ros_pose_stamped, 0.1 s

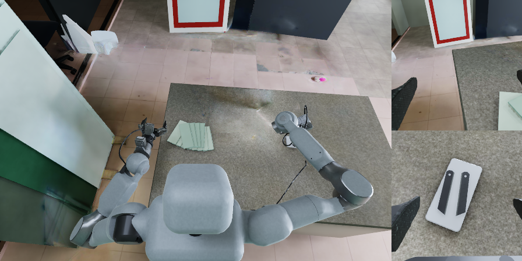R 494 -581 124, 16 -59 -79, -97 -26 0, 100. L 545 214 187, 96 -14 -25, -14 -99 -1, 100. Camera -100 9 1149, 52 -1 -86, 2 -100 2
right_pose: {position: {x: 0.4938, y: -0.5811, z: 0.1243}, orientation: {x: 0.750, y: -0.575, z: 0.259, w: 0.198}}
right_gripper: {position: 0.1000}
left_pose: {position: {x: 0.5453, y: 0.2138, z: 0.1873}, orientation: {x: 0.788, y: -0.059, z: 0.611, w: 0.041}}
left_gripper: {position: 0.1004}

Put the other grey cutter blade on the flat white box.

finished: true
